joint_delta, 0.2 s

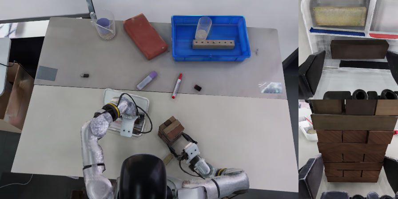R joints -29 -66 100 8 41 -66 -23, 227 -115 35, 75 64 -15, 65 -76 -2, 70. L joints -99 29 -114 35 23 -50 -33, 316 69 22, 9 -2 -100, 18 98 -1, 76. Camera -16 -16 1086, 37 1 -93, 1 -100 0

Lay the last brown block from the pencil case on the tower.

R500500500500500500500487 L510491496511508504504499
